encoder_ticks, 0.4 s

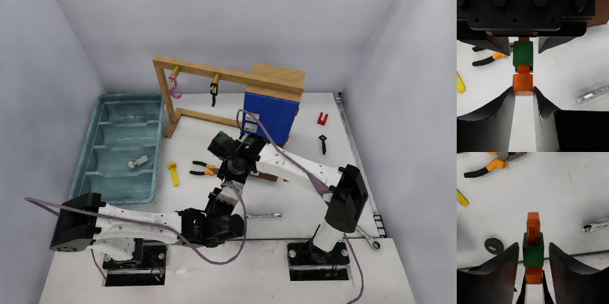R joints 55 97 85 -62 14 76, 214 -10 163, 36 8 -93, -34 -91 -22, 36. L joints -88 81 48 -18 -63 -34, 156 12 159, 90 -25 -35, -34 -92 -20, 23. Camera -167 10 942, 53 -2 -85, -2 -100 1
2678,3147,3019,1340,2209,2909,36,1049,2967,2595,1841,1337,1658,23

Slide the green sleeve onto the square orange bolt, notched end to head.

2686,3139,3055,1287,2207,2911,37,1022,3060,2566,1966,1300,1595,0
